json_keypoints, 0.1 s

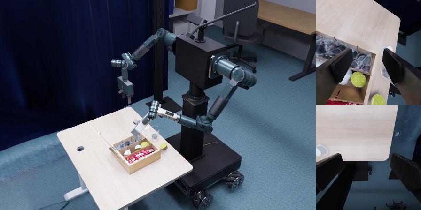R 424 -276 158, 0 0 -100, -1 -100 0, 79. L 529 54 147, 0 -64 -77, -91 -33 27, 52. Camera 1211 1300 1300, -46 -68 -56, -83 56 0
{"right": {"points": [423.6, -276.2, 278.0, 424.1, -226.3, 158.0, 423.3, -325.8, 158.0]}, "left": {"points": [529.4, 130.5, 239.7, 496.7, 42.3, 157.0, 561.6, 65.6, 137.6]}}

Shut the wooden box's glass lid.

{"right": {"points": [423.7, -276.2, 278.0, 424.2, -226.2, 158.0, 423.3, -326.2, 158.0]}, "left": {"points": [581.4, 191.5, 238.9, 571.3, 82.4, 178.3, 632.6, 112.5, 156.4]}}
